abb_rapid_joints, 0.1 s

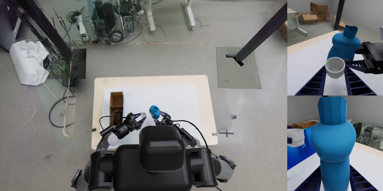R joints 3 -44 47 -107 -59 -13 -126, 327 -64 160, 75 64 -20, 65 -76 -1, 49. L joints 14 31 -24 -120 78 25 143, 302 21 212, 58 -78 -25, -75 -63 22, 37. Camera 57 41 1389, 31 -2 -95, -4 -100 1
T_ROB_R: MoveAbsJ [2.6,-44.0,47.1,-106.7,-58.7,-13.2,-125.9], vmax, fine, tool0;
T_ROB_R: g_MoveTo 49.1;
T_ROB_L: MoveAbsJ [14.1,31.4,-24.0,-120.4,78.5,25.2,142.6], vmax, fine, tool0;
T_ROB_L: g_MoveTo 37.1;

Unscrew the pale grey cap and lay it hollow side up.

T_ROB_R: MoveAbsJ [0.1,-44.0,50.3,-102.8,-57.5,-16.5,-123.7], vmax, fine, tool0;
T_ROB_R: g_MoveTo 8.6;
T_ROB_L: MoveAbsJ [14.8,30.2,-28.8,-116.8,78.8,21.8,151.7], vmax, fine, tool0;
T_ROB_L: g_MoveTo 0.0;
